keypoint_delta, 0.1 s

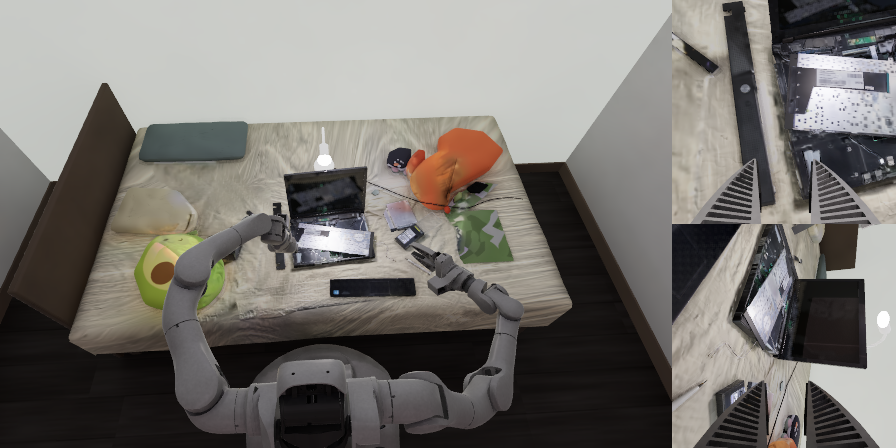R 299 1266 732, -58 34 74, -21 -94 26, 39. L -191 1347 777, 2 95 31, 100 -1 -6, 53. Camera 1422, 0 83 56, 100 0 0

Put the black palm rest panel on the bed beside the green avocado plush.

R500500500501504499499496501 L519493487515498491509499511
